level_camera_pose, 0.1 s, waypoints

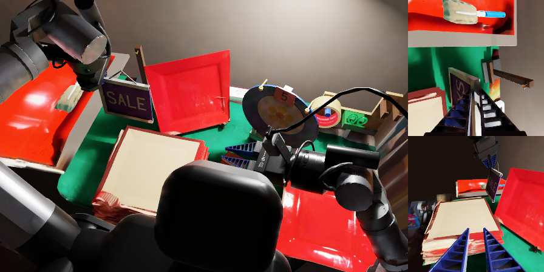R 55 640 385, -91 17 37, 37 0 93, 25. L -278 614 610, -14 88 45, 24 -41 88, 15. Camera 843, 0 83 56, 100 0 0
R514660346409517537537500593025 L431653402486588545524459588015

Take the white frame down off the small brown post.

R514660346409518537537500593024 L440652393487589544526460588000
